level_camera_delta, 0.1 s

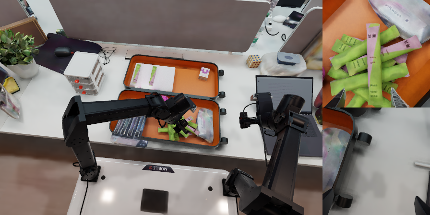R 387 655 354, -4 83 56, 100 0 7, 88. L 88 716 370, 36 88 30, 59 3 -81, 43. Camera 842, 2 85 52, 100 -2 0

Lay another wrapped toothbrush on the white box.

L538546521514499497501
